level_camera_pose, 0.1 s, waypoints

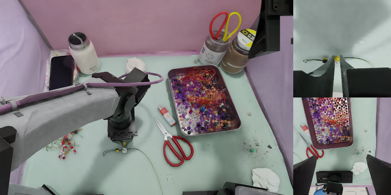R 249 249 229, -2 87 49, 100 0 4, 87. L -61 547 124, -1 100 -2, 100 2 7, 9. Camera 567, 2 89 45, 100 -2 0
R562562307498587549600500504087 L485637281499600498600502507009

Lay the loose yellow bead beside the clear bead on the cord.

L485638282500600500600500508001
